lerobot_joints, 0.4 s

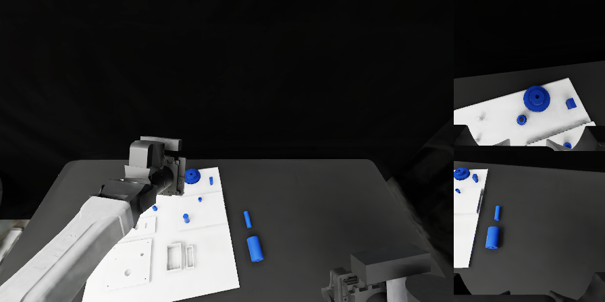R joints 12 56 53 -43 2 3, 255 -202 166, 69 10 -72, 14 -99 -1, 49. L joints -10 117 95 -20 -1 -1, 531 158 105, 73 -12 -68, -15 -99 1, 48. Camera 217 17 621, 65 -3 -76, -2 -100 2
{"right_j1.pos": 11.5, "right_j2.pos": 56.4, "right_j3.pos": 53.4, "right_j4.pos": -43.1, "right_j5.pos": 2.1, "right_j6.pos": 2.7, "right_grip.pos": 67, "left_j1.pos": -9.9, "left_j2.pos": 116.8, "left_j3.pos": 94.6, "left_j4.pos": -20.3, "left_j5.pos": -0.7, "left_j6.pos": -1.3, "left_grip.pos": 65}

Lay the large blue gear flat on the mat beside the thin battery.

{"right_j1.pos": 11.5, "right_j2.pos": 56.6, "right_j3.pos": 53.4, "right_j4.pos": -43.3, "right_j5.pos": 1.8, "right_j6.pos": 2.4, "right_grip.pos": 66, "left_j1.pos": -11.0, "left_j2.pos": 123.3, "left_j3.pos": 99.4, "left_j4.pos": -18.5, "left_j5.pos": -0.4, "left_j6.pos": -0.3, "left_grip.pos": 66}
